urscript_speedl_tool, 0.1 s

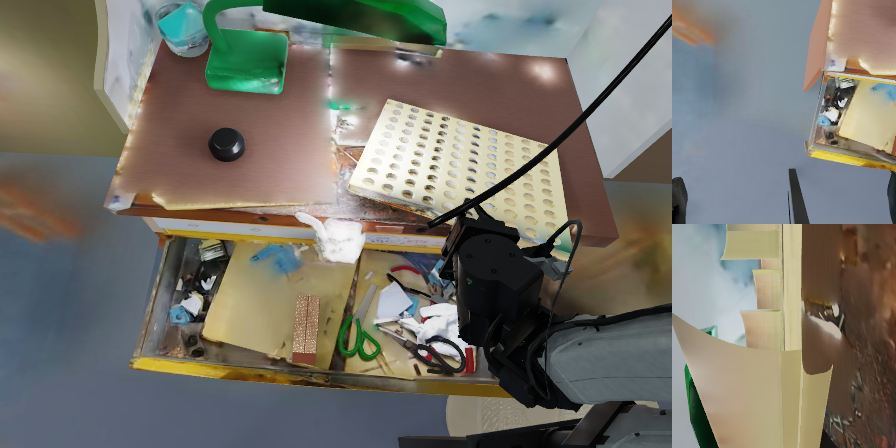R 217 472 273, 16 29 95, -8 96 -28, 14. L -385 237 157, -5 88 47, 99 -1 12, 98. Camera 545, 6 89 46, 100 -7 0

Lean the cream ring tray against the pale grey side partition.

speedl(in_tool([0.002, 0.006, 0.006, 0.00, 0.00, 0.00]), a=5) # right
rq_move(255) # right
speedl(in_tool([0.000, 0.000, 0.000, 0.00, 0.00, 0.00]), a=5) # left
rq_move(0) # left
